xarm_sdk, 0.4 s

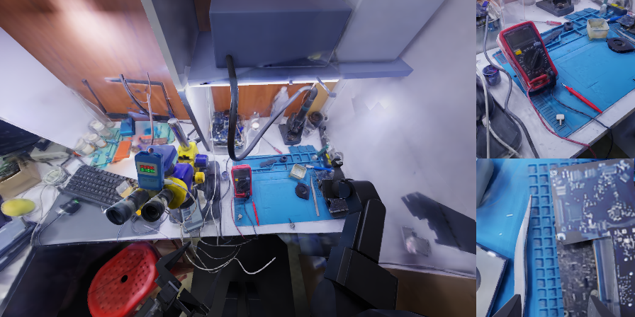R 442 -325 60, 38 1 -92, 4 -100 0, 38. L 192 112 202, 80 -50 -32, -53 -85 0, 100. Base. Camera 219 22 654, 51 2 -86, 3 -100 0
right.set_servo_cartesian([441.8, -324.8, 59.8, 179.9, -22.6, 2.3])
right.set_gripper_position(321)
left.set_servo_cartesian([191.5, 112.1, 201.7, 179.9, -71.2, -31.9])
left.set_gripper_position(847)
base.move(0.0, 0.0, 0.0)

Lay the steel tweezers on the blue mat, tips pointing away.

right.set_servo_cartesian([376.9, -299.3, 52.1, 180.7, -23.1, -2.0])
right.set_gripper_position(254)
left.set_servo_cartesian([191.7, 112.2, 201.6, 179.8, -71.2, -31.8])
left.set_gripper_position(845)
